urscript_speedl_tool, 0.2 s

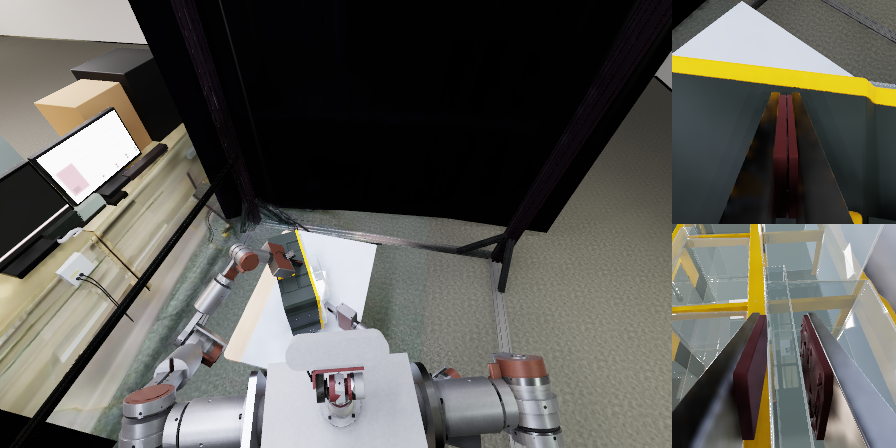R -77 1291 654, -77 8 63, 3 100 -9, 15. L -191 1057 734, 62 72 31, 45 0 -90, 0. Camera 1387, -2 74 67, 100 3 0

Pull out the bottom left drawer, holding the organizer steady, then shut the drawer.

speedl(in_tool([-0.046, 0.003, 0.031, 0.00, 0.00, 0.00]), a=5) # right
rq_move(224) # right
speedl(in_tool([0.000, 0.000, 0.000, 0.00, 0.00, 0.00]), a=5) # left
rq_move(255) # left
